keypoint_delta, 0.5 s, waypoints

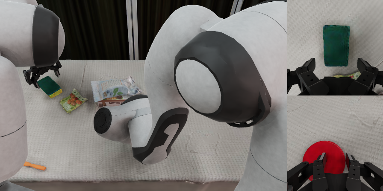R 40 810 458, 45 83 31, 47 8 -88, 41. L -401 761 702, 0 100 0, 71 0 70, 85. Camera 837, 0 77 63, 100 0 0

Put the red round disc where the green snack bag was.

R520467486526502473499500484 L499499500504500504498500497
